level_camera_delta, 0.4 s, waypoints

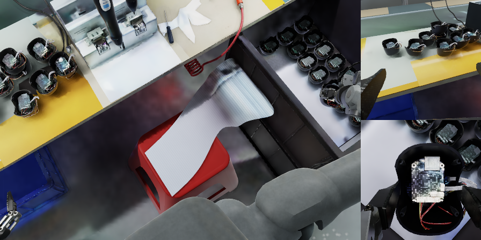R 568 1254 507, 8 93 35, 96 1 -26, 67. L -484 914 98, -29 28 92, 95 -1 30, 100. Camera 1089, 0 95 31, 100 0 0

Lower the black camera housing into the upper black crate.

R509624501499500499482
